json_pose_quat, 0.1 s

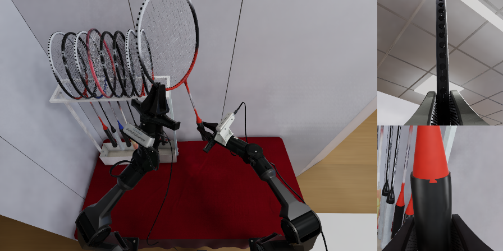R 386 -43 474, 61 79 -4, 77 -59 25, 23. L 265 82 790, 42 -25 87, -62 -78 7, 9. Camera -120 1 1124, 62 1 -78, 0 -100 -2
{"right": {"position": [0.386, -0.043, 0.474], "rotation": [0.223, -0.604, -0.396, -0.655], "gripper": 0.023}, "left": {"position": [0.265, 0.082, 0.790], "rotation": [0.325, 0.245, -0.050, 0.912], "gripper": 0.009}}

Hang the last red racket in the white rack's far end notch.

{"right": {"position": [0.387, -0.044, 0.474], "rotation": [0.221, -0.603, -0.398, -0.655], "gripper": 0.000}, "left": {"position": [0.270, 0.080, 0.787], "rotation": [0.321, 0.252, -0.055, 0.911], "gripper": 0.000}}
